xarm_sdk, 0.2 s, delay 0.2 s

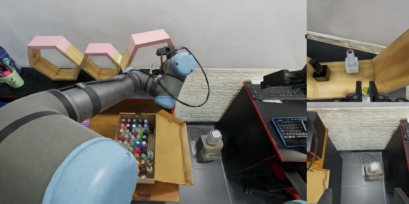R 379 -362 463, 49 1 -87, 0 -100 -1, 88. L 665 -26 260, 68 21 -70, 29 -96 0, 14. Camera 71 -2 791, 59 2 -80, 2 -100 -1
right.set_servo_cartesian([379.1, -361.6, 462.8, -179.2, -29.2, -0.3])
right.set_gripper_position(850)
left.set_servo_cartesian([664.5, -25.5, 259.7, -179.7, -45.6, 16.4])
left.set_gripper_position(136)

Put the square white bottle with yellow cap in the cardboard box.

left.set_servo_cartesian([558.8, -8.2, 262.9, -179.9, -45.7, -14.7])
left.set_gripper_position(2)
